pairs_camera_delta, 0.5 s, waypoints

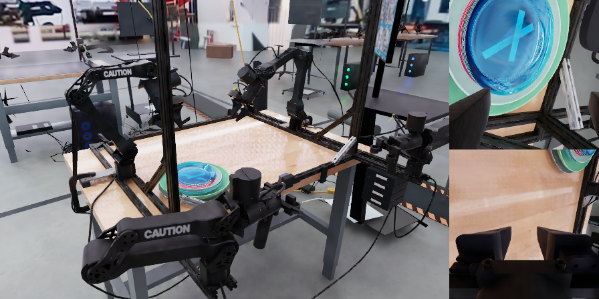R 48 -144 1443, -54 84 -4, -61 -42 -67, 34. L -177 -73 1156, 48 87 -6, 62 -38 -69, 59. Camera 611, 0 -91 -41

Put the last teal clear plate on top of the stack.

done
